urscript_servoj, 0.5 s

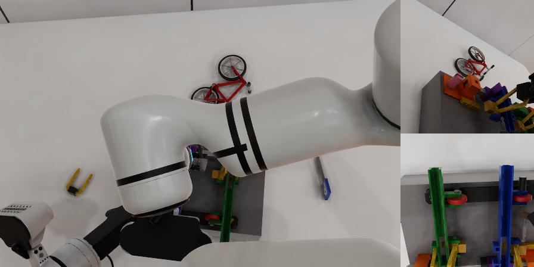R joints 97 112 -151 -71 61 79 -67, 343 44 127, 39 -5 -92, 21 98 3, 8. L joints 24 -109 -64 -97 -94 33 -135, 293 84 97, 63 -64 -43, -27 -70 66, 5. Camera 87 33 753, 42 -4 -91, -10 -100 0
servoj([1.6958, 1.9507, -2.6267, -1.2371, 1.0701, 1.3757, -1.1721]) # right
rq_move(222) # right
servoj([0.4175, -1.9042, -1.1149, -1.6846, -1.6379, 0.5783, -2.3620]) # left
rq_move(235) # left

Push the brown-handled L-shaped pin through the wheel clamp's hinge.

rq_move(255) # right
servoj([0.4044, -1.9441, -1.1072, -1.6014, -1.7149, 0.5680, -2.2631]) # left
rq_move(255) # left
